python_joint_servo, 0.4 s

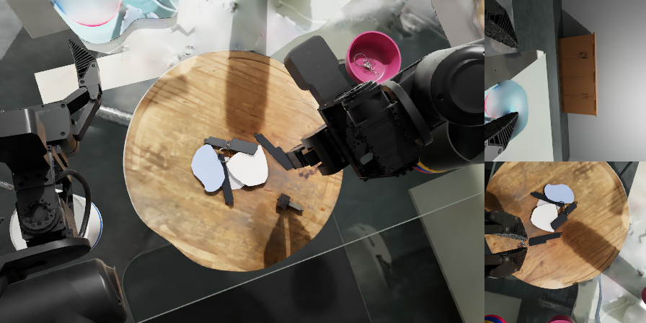R joints -61 -43 106 -118 -125 15 -66, 245 -92 121, 9 4 -100, 26 -97 -1, 13. L joints 20 8 1 -108 5 7 -5, 485 232 219, 96 -11 -24, -12 -99 -1, 95. Camera 203 141 867, 7 -18 -98, -32 -94 15
right.servo_j([-1.064, -0.756, 1.854, -2.059, -2.185, 0.262, -1.151])
right.gripper.move(0.013)
left.servo_j([0.356, 0.133, 0.019, -1.889, 0.087, 0.123, -0.091])
left.gripper.move(0.095)

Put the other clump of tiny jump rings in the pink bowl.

right.servo_j([-1.126, -0.874, 1.859, -1.990, -2.166, 0.385, -1.013])
right.gripper.move(0.000)
